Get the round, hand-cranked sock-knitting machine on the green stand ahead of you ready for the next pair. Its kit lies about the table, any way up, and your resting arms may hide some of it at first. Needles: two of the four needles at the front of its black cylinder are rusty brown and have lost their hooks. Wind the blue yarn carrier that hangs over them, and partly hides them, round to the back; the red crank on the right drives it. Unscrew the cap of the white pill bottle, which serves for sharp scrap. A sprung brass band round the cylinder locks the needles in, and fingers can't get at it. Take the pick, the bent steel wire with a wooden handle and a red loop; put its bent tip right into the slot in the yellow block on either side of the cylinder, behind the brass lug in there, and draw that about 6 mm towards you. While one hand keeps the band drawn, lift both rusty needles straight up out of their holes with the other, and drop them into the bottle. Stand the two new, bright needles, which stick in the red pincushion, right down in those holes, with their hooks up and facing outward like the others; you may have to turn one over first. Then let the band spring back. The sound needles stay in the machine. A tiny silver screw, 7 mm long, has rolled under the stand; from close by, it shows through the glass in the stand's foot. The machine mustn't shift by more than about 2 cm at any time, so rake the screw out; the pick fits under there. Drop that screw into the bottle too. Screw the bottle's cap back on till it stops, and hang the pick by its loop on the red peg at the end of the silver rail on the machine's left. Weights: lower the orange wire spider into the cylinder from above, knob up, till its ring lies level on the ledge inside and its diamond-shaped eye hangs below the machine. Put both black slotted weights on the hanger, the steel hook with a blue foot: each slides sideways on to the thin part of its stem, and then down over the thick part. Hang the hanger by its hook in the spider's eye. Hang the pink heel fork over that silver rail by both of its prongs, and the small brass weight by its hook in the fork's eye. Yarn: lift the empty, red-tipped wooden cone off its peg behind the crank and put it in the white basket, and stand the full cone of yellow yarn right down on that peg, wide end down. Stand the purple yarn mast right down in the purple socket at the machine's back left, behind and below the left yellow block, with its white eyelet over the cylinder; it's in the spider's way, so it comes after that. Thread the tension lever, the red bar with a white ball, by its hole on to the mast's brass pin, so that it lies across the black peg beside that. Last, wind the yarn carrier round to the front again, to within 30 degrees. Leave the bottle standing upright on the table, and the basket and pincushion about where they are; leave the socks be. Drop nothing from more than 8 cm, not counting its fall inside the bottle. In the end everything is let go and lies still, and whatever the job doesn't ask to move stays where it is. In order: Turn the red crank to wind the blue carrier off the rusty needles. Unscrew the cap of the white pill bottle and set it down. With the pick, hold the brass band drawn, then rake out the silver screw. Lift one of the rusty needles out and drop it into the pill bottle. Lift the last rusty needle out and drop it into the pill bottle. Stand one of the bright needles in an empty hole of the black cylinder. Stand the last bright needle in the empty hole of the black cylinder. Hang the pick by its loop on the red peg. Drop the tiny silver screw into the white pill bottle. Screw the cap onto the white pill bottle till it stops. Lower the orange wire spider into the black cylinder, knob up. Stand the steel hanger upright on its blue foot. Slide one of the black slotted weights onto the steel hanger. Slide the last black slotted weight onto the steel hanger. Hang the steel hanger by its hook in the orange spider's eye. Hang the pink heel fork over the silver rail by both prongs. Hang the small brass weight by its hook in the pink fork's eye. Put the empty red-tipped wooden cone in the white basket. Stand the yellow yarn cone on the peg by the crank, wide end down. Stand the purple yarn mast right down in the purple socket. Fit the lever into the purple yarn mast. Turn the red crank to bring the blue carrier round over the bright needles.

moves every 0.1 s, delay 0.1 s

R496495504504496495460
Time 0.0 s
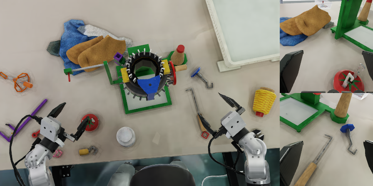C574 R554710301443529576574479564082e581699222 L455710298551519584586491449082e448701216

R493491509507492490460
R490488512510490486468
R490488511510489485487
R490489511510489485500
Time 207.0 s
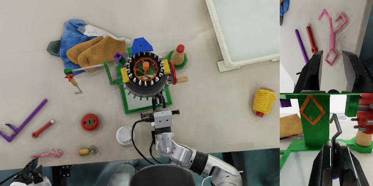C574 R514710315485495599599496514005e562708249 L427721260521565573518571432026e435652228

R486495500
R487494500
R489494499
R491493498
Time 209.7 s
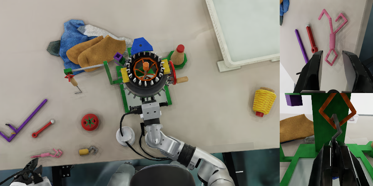C574 R505711321482494598598496517005e553708254 L427721260521565573518571432026e435652228

R501505502
R501503501
R501502501
R501502501
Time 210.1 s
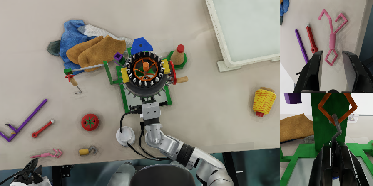C574 R505712321482493598598497517005e553708253 L427721260521565573518571432026e435652228

R501502501
R501502501
R501502501
R501502501
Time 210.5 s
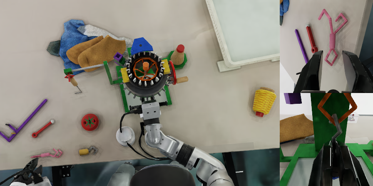C574 R505712321483492598598497517005e553708253 L427721260521565573518571432026e435652228

R501502500
R501502500
R501502500
R501502500
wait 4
R501501500500500500514 L503505504506500501500
R501501500500500500514 L505509508511500502500
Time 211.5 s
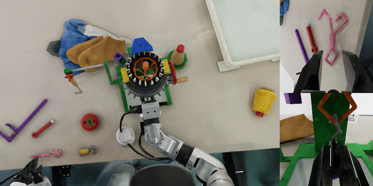C574 R505712321482492598598497517007e553708254 L427721260521563575518573434026e435653228

R500500500500500500510 L505509506509500502500
L503507506505500502500
L503506507503500501500
L503506508503499500500
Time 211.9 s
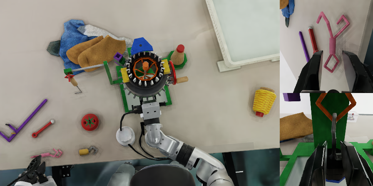C574 R506713321483493598598496517017e553708253 L429725262520558579516578439026e434656230

L502504506503499500500
L501503507
L502504508
L502504509
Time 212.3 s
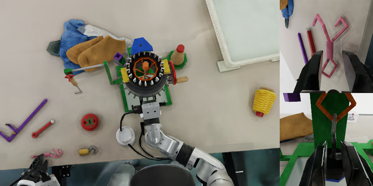C574 R505713321483493598598497517017e553708253 L430726264519556580516579441026e433658230

L502504509
L501502507
L501501505
L501500503
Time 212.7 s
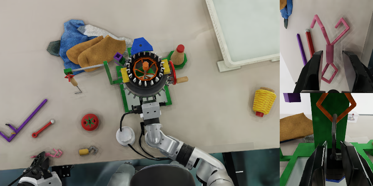C574 R505712321483493598598497517017e553708253 L430727265519556580516579441026e433659231

L501499503
L501500503
L501500503
L500500502
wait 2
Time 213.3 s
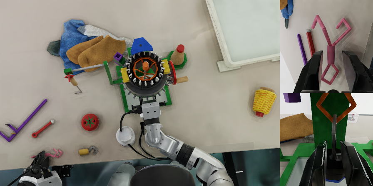C574 R505712321483493598598497517017e553708253 L430727266519556581516579442026e433659231

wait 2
R500500500500500500525 L500500500500500500473
R500500500500500500525 L500500500500500500473
R500500500500500500513 L500500500500500500487
L501501498499500500490
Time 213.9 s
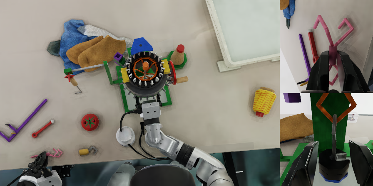C574 R505712321483493598598497517041e553709253 L430727266519555582516580443010e433659230

L500501499499500500490
L500501499499500500490
R502502486 L502488502500500497491
R504503471 L504475505502499495490
R513497466500497500500 L509476514506498488490
R520489469499494500500 L513486521508498483490
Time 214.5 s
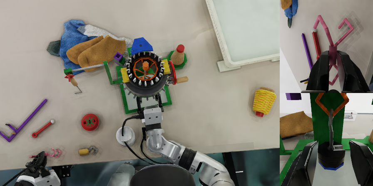C574 R508713314482493598598497518041e558709250 L431722267521553582521579443010e434657230

R518487479499495500500 L510494518507498486490
R518485485498494501500 L505492518507497488490
R524484491497493500500 L506492518507497488490
R533481492496492500500 L507493521508497486490
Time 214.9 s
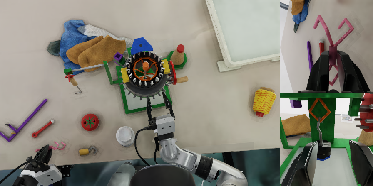C574 R517708309475494597597495525041e569706246 L434721273528544585536577448010e433660231

R520486495497494502500 L504493515506497491490
R521486497497494502500 L504493516506497491490
R527484499496493501500 L505492519507497489490
R536480500495492500500 L507493522507496486490
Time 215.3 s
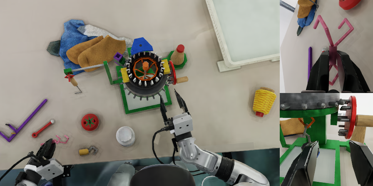C574 R527703308467498594594494533041e581697244 L437721277531536588547574453010e433664233

R522485500497494503500 L504493516506497491490
R522484502496494504500 L505492516506497491490
R528483503494492503500 L507492519506497489490
R538480503493492502500 L510492523507496485490
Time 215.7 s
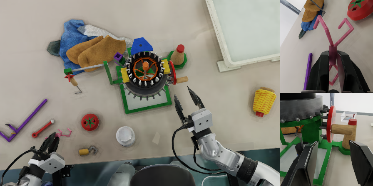C574 R536698308457505590590496543041e590683241 L440721282533528590557570457010e432668235

R536478508490490505500 L512490526508495483490
R536476515489489506500 L515488529508495480490
R527482514492493505500 L510488522507496486490
R515494523495495503500 L510487521506496487490
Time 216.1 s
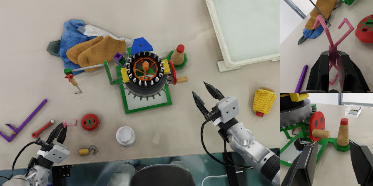C574 R546691311444515582583506555041e593668240 L445719290534516593572559464010e433673238

R506504533496493499500 L513486522506495487490
R507511538495493496500 L516486523506495485490
R506521536494496493500 L519484522506495485490
R503526535496498492500 L521481522506496485490
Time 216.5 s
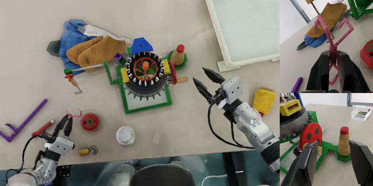C574 R543692322435516574576509564041e591673247 L450717296532507595582549469010e434675240

R499525536498498491500 L524479523506496485490
R505518524499500493500 L516484516504497489490
R505517524500501493500 L518480515504498490490
R501516528501501494500 L523474516504499488490
